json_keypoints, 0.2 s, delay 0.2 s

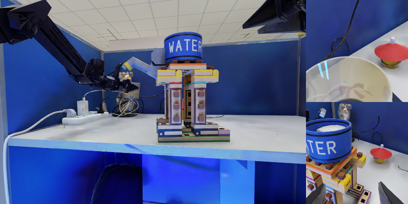R 258 -246 268, 88 47 -11, 47 -88 0, 56. L 652 86 170, 61 -78 -12, -79 -60 -12, 78. Camera -54 -23 124, 100 1 -4, 1 -100 -1
{"right": {"points": [152.5, -302.9, 280.6, 239.4, -212.8, 267.6, 275.7, -279.9, 268.0]}, "left": {"points": [578.5, 179.8, 184.3, 612.9, 56.4, 164.8, 690.4, 115.1, 176.1]}}

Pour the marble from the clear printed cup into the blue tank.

{"right": {"points": [152.3, -302.7, 281.9, 238.5, -211.7, 269.2, 275.5, -279.1, 270.3]}, "left": {"points": [545.6, 127.2, 268.0, 579.7, 11.5, 227.6, 648.1, 53.1, 254.5]}}
